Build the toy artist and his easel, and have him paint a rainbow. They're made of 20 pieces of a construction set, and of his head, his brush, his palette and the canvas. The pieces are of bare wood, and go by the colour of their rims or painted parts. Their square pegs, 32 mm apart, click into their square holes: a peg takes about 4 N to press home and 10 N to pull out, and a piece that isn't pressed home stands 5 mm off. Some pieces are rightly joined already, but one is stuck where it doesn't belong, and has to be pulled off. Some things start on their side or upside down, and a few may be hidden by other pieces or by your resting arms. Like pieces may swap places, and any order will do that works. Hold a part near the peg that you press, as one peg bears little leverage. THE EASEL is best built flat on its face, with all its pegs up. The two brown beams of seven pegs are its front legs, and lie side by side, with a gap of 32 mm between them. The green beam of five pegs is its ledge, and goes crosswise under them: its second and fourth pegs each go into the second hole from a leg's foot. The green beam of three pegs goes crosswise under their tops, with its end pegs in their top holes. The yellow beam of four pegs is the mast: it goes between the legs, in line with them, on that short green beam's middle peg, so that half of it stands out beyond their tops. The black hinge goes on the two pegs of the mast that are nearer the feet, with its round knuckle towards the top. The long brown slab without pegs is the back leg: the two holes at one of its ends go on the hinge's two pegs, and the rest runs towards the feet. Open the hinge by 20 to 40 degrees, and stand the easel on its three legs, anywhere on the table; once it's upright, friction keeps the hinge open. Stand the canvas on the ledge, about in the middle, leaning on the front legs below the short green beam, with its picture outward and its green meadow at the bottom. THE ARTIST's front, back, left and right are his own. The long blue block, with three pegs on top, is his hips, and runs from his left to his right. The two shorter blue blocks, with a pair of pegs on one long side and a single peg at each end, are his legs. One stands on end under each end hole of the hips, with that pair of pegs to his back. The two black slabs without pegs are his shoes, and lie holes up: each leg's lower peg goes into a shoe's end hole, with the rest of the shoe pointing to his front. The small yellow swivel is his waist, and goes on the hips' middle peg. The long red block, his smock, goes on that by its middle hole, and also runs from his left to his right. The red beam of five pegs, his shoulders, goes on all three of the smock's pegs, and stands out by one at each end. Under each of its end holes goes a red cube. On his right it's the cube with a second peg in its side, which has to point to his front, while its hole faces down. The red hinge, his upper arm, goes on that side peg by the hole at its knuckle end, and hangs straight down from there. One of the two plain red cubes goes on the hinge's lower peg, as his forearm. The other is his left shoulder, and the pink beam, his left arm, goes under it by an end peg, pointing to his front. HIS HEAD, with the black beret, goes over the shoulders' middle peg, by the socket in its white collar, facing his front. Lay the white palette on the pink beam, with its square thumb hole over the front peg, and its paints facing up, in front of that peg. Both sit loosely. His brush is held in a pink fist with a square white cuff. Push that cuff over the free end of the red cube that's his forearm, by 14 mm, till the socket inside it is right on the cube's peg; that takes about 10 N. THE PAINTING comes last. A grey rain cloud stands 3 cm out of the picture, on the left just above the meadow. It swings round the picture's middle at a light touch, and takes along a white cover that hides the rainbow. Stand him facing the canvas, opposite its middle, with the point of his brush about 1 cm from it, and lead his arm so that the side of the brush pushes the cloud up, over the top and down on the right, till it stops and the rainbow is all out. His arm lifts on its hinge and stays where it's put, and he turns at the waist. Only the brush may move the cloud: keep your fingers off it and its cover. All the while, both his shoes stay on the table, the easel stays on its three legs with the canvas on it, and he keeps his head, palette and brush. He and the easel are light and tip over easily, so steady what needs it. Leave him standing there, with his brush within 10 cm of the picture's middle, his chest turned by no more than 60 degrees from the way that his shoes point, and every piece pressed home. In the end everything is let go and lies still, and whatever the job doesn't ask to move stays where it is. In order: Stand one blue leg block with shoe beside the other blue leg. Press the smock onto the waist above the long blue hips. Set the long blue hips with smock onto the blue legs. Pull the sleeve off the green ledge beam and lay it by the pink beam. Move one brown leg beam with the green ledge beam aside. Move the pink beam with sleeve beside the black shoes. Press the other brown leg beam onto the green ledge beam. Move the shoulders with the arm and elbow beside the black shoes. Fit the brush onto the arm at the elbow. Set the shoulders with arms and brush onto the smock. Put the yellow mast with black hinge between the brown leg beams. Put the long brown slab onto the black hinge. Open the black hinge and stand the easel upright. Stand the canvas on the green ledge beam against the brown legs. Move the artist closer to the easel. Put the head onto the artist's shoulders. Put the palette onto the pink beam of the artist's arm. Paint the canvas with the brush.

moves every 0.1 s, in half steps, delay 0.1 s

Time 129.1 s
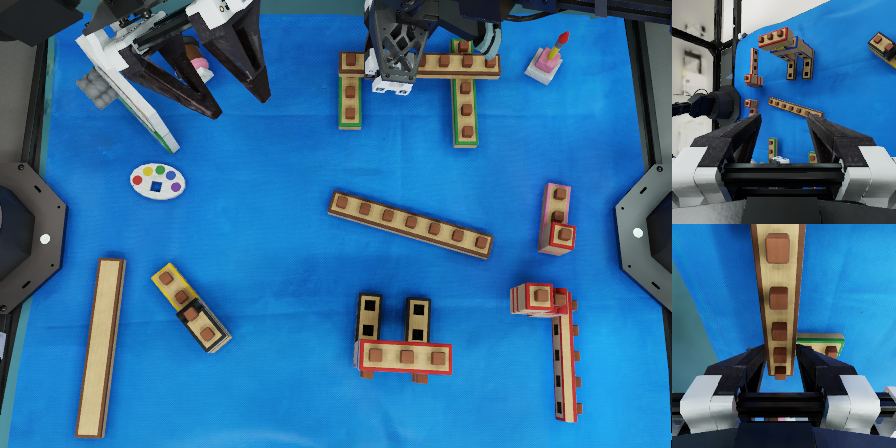C577 R514681352475597502501503400031 L481612301547564440419558498051

R497520497
R497518497
R499510499499500501490
R501504499
